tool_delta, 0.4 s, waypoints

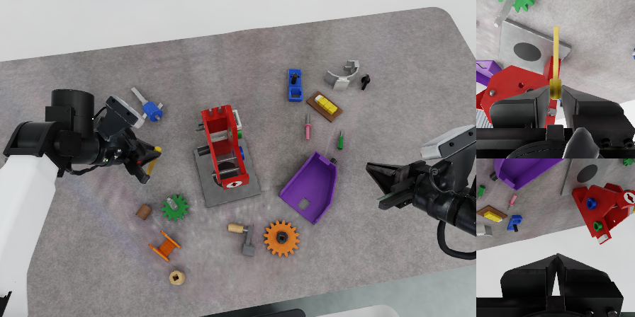R 226 486 186, -52 58 62, -85 -34 -40, 0. L -173 582 259, 52 80 31, -63 11 77, 13. Camera 748, 0 92 39, 100 0 0

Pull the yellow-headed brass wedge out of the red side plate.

R500500500500500500500 L607514510488551485487
